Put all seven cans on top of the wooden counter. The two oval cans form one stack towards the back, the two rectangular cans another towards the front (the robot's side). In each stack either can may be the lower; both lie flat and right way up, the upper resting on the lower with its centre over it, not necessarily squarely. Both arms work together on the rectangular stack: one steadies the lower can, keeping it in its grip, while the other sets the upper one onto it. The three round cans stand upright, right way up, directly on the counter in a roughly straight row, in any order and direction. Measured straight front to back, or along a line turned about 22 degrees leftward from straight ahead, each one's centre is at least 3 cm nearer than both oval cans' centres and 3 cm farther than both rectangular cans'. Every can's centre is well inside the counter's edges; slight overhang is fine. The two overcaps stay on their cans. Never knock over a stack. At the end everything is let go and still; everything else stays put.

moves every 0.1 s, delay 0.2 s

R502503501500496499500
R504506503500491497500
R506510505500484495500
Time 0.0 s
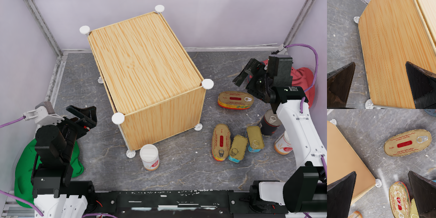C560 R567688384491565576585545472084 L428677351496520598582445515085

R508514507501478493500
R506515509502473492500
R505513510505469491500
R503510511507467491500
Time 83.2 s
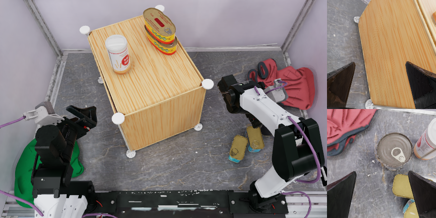C560 R588707367583549526523511403084 L428677351496520598582445515084

R507515484489500490500
R508515485488500490500
R508516486488499490500
R507516487488499490500
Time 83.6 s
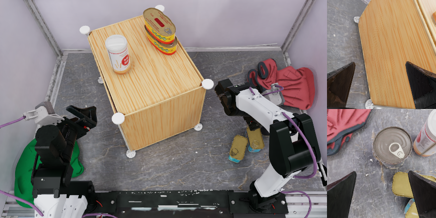C560 R588711366584549523520512403084 L428677351496520598582445515084

R507515488489498491500
R506511489489498491500
R506509489489498491500
R506506489489498491500
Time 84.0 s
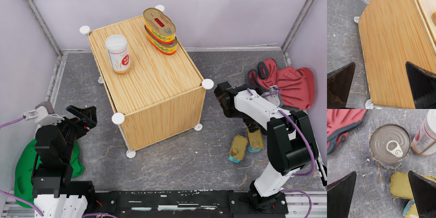C560 R588714365585548522519511402084 L428677351496520598582445515084

R506506489489498491500
R506506490489498491500
R506506489489498491500
R506505489489498492500
R506502489492499494500
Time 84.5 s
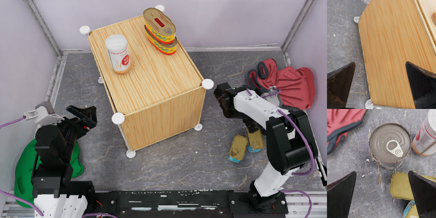C560 R588715365586547522520509402084 L428677351496520598582445515084

R505498492495499496500
R503498495497500498500
R501499497
hold
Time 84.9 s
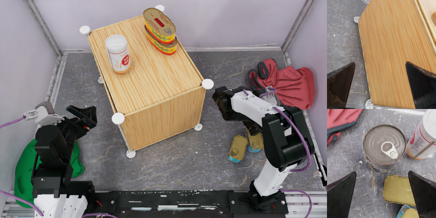C560 R590716363588543520521501402084 L428677351496520598582445515084

hold
R499500502
R499500502
R499500502
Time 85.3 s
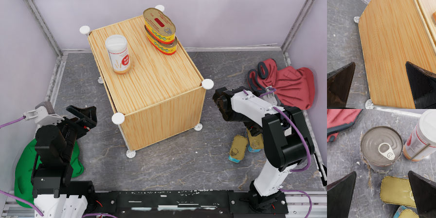C560 R590716362588543519522499402084 L428677351496520598582445515084

R499500502
R499500502
R499500502
R499500502
R499500502
R499500502
R499500502
R499500502
R499500502
R501505502
R504510502
R508515502
R512520500
R516522497496499499500
R517521498496499499500
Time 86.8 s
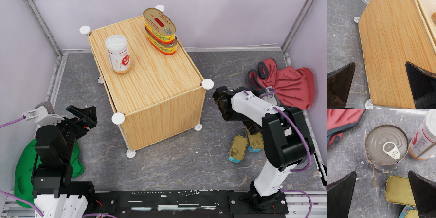C560 R590717364588543521521504402084 L428677351496520598582445515084

R516518500497498499500
R515515501498498499500
R515512500498498499500
R514509500498498499500
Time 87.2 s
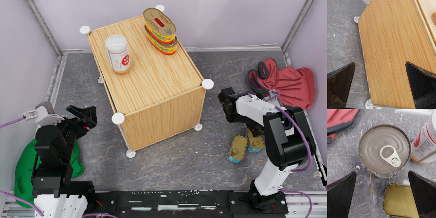C560 R594723364588544519520502402084 L428677351496520598582445515084

R514507500498498499500
R514505500
R513504500
R512503500
